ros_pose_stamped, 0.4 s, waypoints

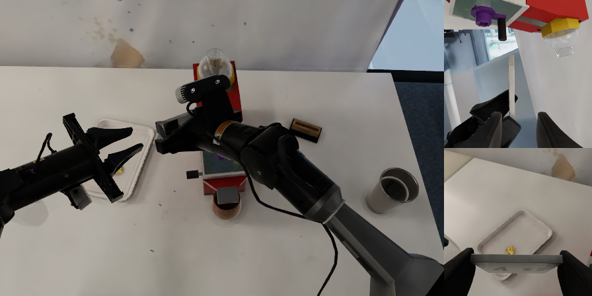R 343 60 348, 57 64 -52, 59 -76 -29, 65. L 301 143 342, 63 -72 -30, 78 58 24, 29. Camera -5 -18 854, 50 0 -86, 2 -100 1
right_pose: {position: {x: 0.3425, y: 0.0597, z: 0.3482}, orientation: {x: -0.844, y: -0.216, z: -0.406, w: 0.274}}
right_gripper: {position: 0.0653}
left_pose: {position: {x: 0.3015, y: 0.1432, z: 0.3421}, orientation: {x: 0.422, y: 0.685, z: -0.177, w: 0.566}}
left_gripper: {position: 0.0286}

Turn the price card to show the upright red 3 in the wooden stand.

right_pose: {position: {x: 0.3405, y: 0.0616, z: 0.3522}, orientation: {x: -0.840, y: -0.218, z: -0.408, w: 0.283}}
right_gripper: {position: 0.0551}
left_pose: {position: {x: 0.2993, y: 0.1383, z: 0.3423}, orientation: {x: 0.424, y: 0.680, z: -0.193, w: 0.566}}
left_gripper: {position: 0.0285}
